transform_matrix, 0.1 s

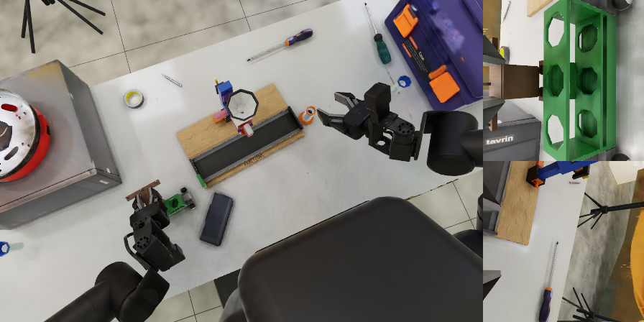R 342 -275 192, 79 31 -53, 37 -93 0, 61. L 297 279 119, 73 11 -68, -15 99 0, 31. Camera 158 49 893, 18 -7 -98, -36 -93 0
right matrix: 0.494 0.366 0.789 0.342 0.193 -0.931 0.311 -0.275 0.848 -0.002 -0.530 0.192; gripper: 0.061
left matrix: -0.669 -0.152 0.727 0.297 -0.106 0.988 0.110 0.279 -0.735 -0.004 -0.678 0.119; gripper: 0.031

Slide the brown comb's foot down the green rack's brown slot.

right matrix: 0.493 0.366 0.789 0.342 0.192 -0.931 0.311 -0.275 0.848 -0.002 -0.530 0.192; gripper: 0.060
left matrix: -0.667 -0.153 0.729 0.297 -0.107 0.988 0.110 0.279 -0.738 -0.005 -0.675 0.119; gripper: 0.000
